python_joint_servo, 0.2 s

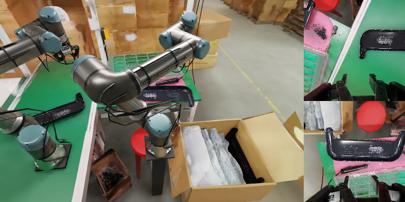R joints 34 -120 115 -98 -71 -51, 370 -456 1139, 39 1 -92, 4 100 3, 50. L joints 45 -110 106 -96 -72 -70, 426 182 1148, 33 10 -94, -44 90 -6, 50. Camera -503 -207 1670, 71 -8 -70, -11 -99 0
right.servo_j([0.599, -2.091, 2.008, -1.711, -1.233, -0.882])
right.gripper.move(0.050)
left.servo_j([0.791, -1.923, 1.852, -1.680, -1.263, -1.218])
left.gripper.move(0.050)

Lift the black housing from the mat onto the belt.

right.servo_j([0.529, -1.984, 2.043, -1.785, -1.251, -0.944])
left.servo_j([0.711, -1.675, 1.719, -1.675, -1.316, -1.556])
